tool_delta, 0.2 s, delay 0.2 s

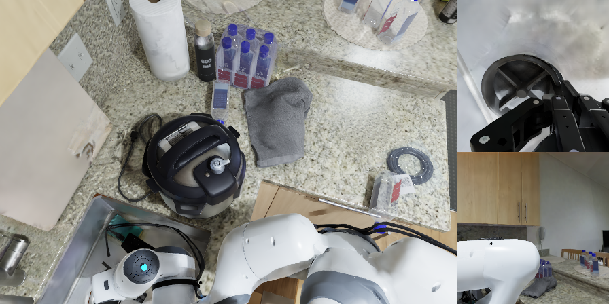R -309 961 25, -40 91 -9, 82 32 -48, 7. Camera 1014, 1 89 45, 100 -1 0

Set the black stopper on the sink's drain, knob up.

R493497519512497456493
